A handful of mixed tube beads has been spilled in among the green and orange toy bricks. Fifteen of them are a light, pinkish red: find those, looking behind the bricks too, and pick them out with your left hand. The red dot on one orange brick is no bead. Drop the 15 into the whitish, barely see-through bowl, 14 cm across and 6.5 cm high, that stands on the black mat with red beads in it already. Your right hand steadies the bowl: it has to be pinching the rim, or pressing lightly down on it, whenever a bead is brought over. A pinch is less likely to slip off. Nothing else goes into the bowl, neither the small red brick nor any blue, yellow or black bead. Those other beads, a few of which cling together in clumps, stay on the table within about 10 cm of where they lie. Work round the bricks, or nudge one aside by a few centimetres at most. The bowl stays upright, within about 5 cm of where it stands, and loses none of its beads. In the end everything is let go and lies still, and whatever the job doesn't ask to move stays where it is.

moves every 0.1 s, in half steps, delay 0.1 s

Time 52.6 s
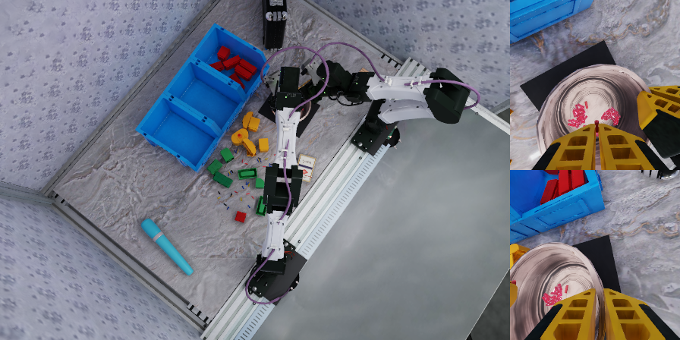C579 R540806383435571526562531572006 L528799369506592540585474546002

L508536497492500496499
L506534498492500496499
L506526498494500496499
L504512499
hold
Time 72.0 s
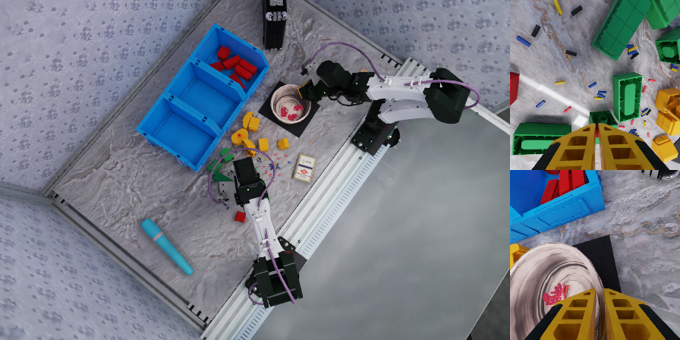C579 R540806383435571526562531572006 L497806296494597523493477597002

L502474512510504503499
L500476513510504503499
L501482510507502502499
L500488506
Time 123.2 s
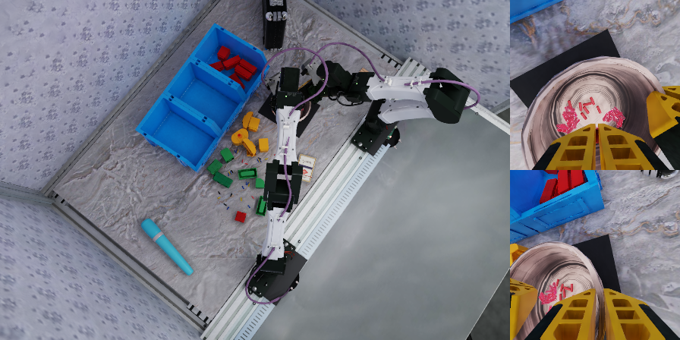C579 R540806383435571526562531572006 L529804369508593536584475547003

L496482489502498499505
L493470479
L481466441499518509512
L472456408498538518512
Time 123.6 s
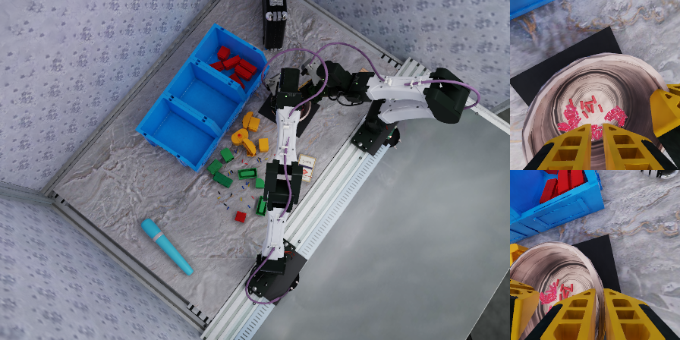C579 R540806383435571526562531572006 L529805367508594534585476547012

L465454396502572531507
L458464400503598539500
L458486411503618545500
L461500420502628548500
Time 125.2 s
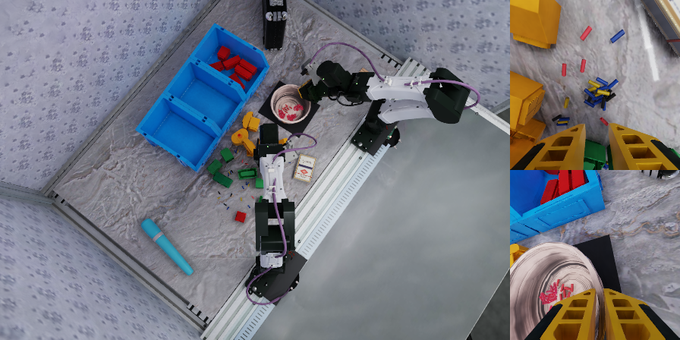C579 R540806383435571526562531572006 L513814314502600506551504414021

L488518483493500505500
L488518483493500505500
L488518483493498505500
L490518482493498505500
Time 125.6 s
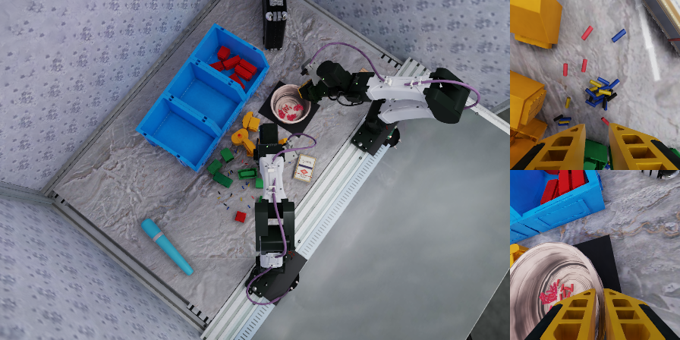C579 R540806383435571526562531572006 L512814314502600506551504414021

L490516484495498504500
L494512489
L497506497
hold
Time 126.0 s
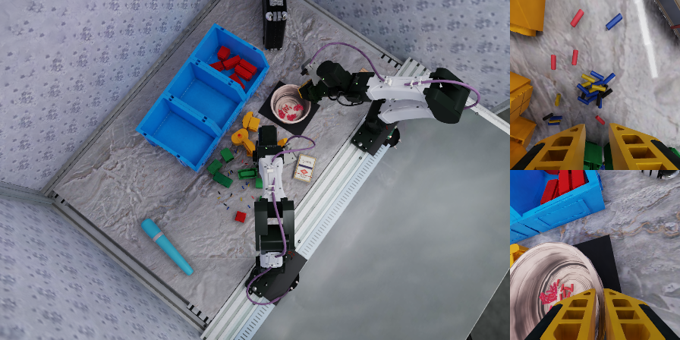C579 R540806383435571526562531572006 L512816312501600503551502414021

hold
hold
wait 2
L501506497497480499500
L501510497495458498500
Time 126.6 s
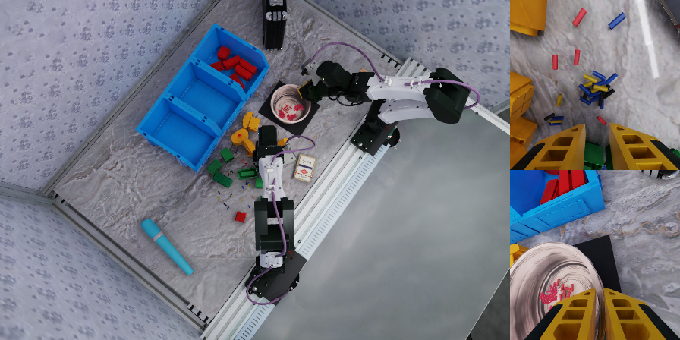C579 R540806383435571526562531572006 L511816312500600504551503414021

L501516496493462498500
L501516496493472498500
L501512496496484499500
L501508497496490499500
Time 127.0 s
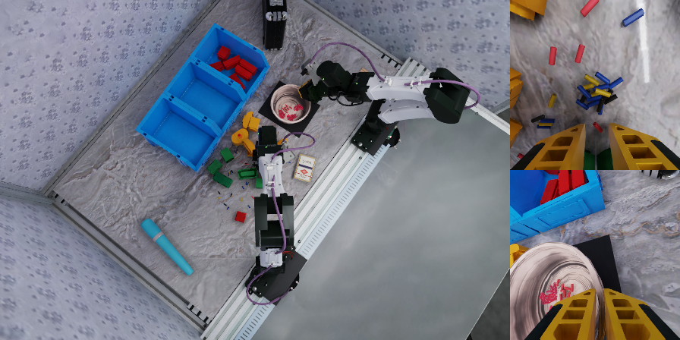C579 R540806383435571526562531572006 L511819311501600500563500422021

L501508497496494499500
L501508497496494499500
L499506498
L499506498
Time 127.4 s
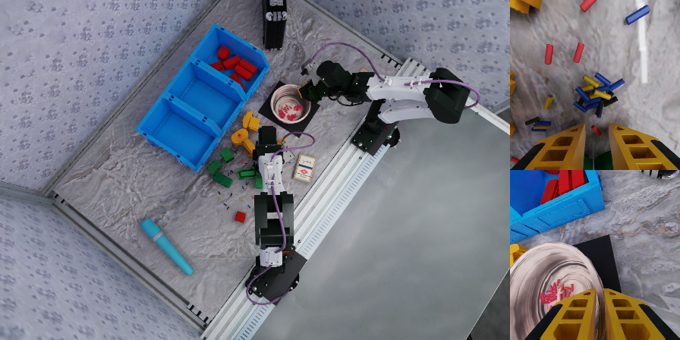C579 R540806383435571526562531572006 L511820311501600499564499423021

L499504498
L501506497
L501506497
L499504498
L499504498
L499506498
L501506497497496499479
L501506497497496499479
L502506495496498499493
L502504495496498499494
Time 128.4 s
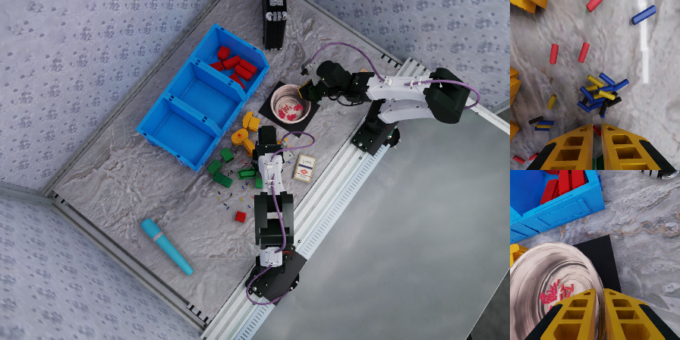C579 R540806383435571526562531572006 L511820311500600500565500424007

L502504495496498499494
L502504495496498499494
L502474495506498500494
L501444497517500500494
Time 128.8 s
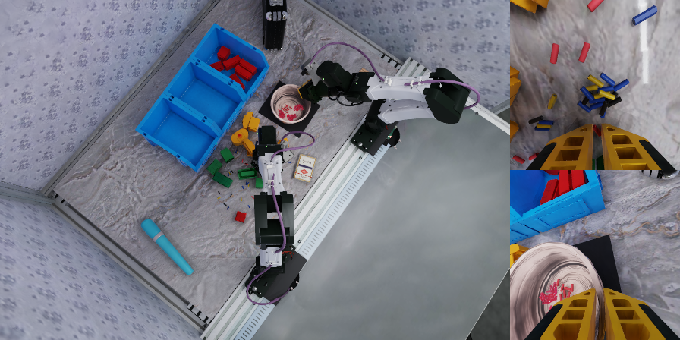C579 R540806383435571526562531572006 L511820311500600500565500424007

L508404516532502499494
L513364544549504500494
L513384544542504500494
L511420530527504499494
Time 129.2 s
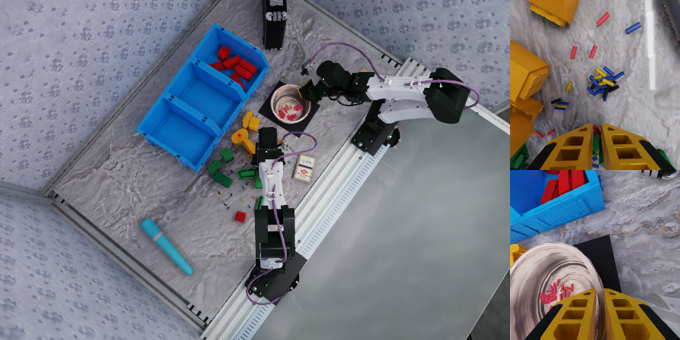C579 R540806383435571526562531572006 L511811313499599511565509425007

L509454520515502499494
L510464516510502499494
L510464516510502499494
L510464516510502499494
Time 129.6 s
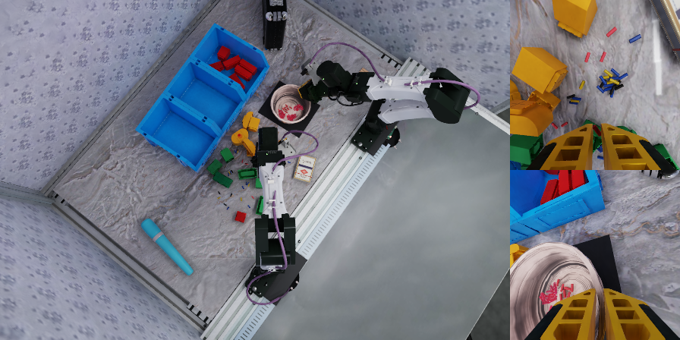C579 R540806383435571526562531572006 L511807314499599516565513425007

L511468513510502499494
L509474507508502499494
L507482502
L503492501
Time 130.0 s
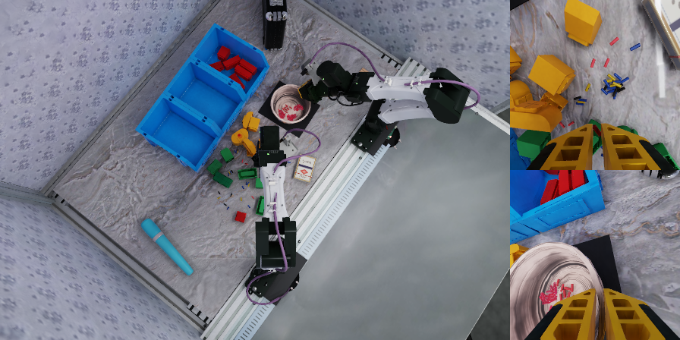C579 R540806383435571526562531572006 L512804316499598519565515425007

hold
hold
hold
L507498519502502499494
L513496536504504499494
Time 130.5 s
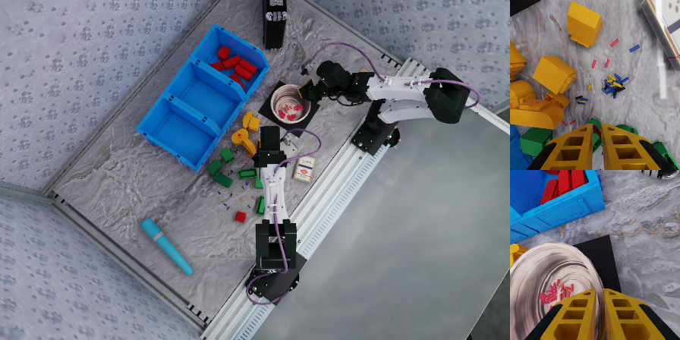C579 R540806383435571526562531572006 L512803316499598521565516425007

L523492570506478492494
L531500593504452482494
L534512596500416470494
L532516586497392461494
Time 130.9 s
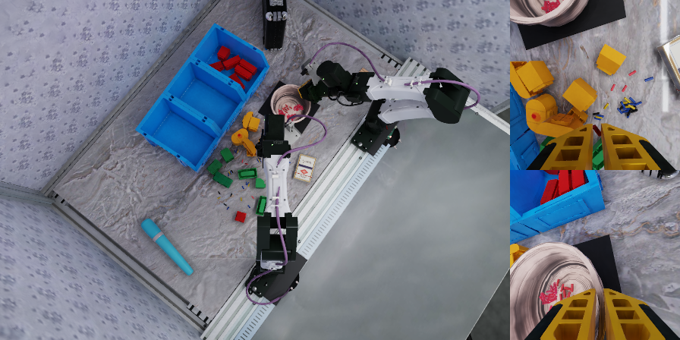C579 R540806383435571526562531572006 L515798328501596528573518435007

L529518577495376455494
L528518575493366450494
L529522577492362448494
L530526580491362446494
